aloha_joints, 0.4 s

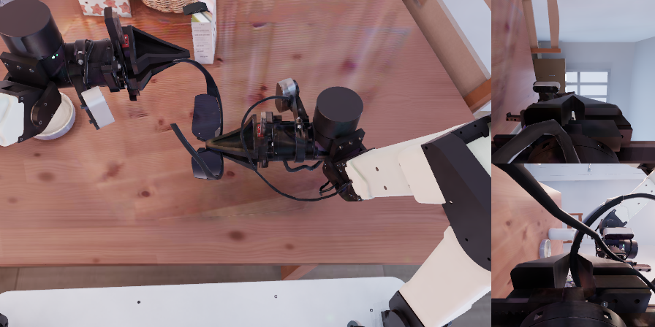R joints 24 101 32 61 -65 81, 262 -15 163, 1 100 -9, 1 9 100, 8. L joints -18 99 56 40 65 96, 360 29 253, 12 -99 0, 0 0 100, 0. Camera -2 -2 725, 38 -10 -92, -5 -100 8
[-0.313, 1.732, 0.972, 0.698, 1.129, 1.673, 0.00, 0.414, 1.763, 0.562, 1.073, -1.141, 1.415, 0.09]

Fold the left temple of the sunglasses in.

[-0.424, 1.650, 0.896, 0.703, 1.016, 1.660, 0.00, 0.414, 1.763, 0.562, 1.074, -1.140, 1.415, 0.00]
